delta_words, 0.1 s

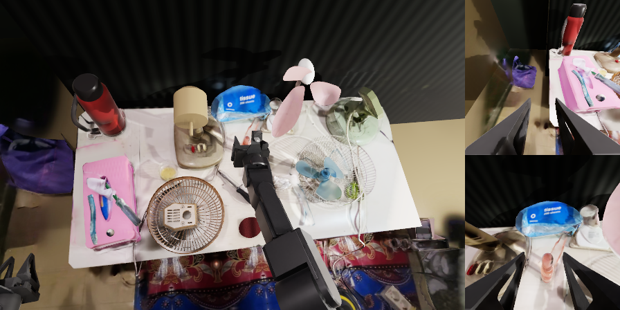R 108 867 388, -14 42 90, 99 10 11, 62. L -435 780 23, -15 47 87, 98 -1 18, 41. Camera 967, 7 93 36, 100 -8 0

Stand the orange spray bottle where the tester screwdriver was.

R down 9 near 4 tipnear 2 ccw 1 open 1 L right 0 tipaway 0 open 1
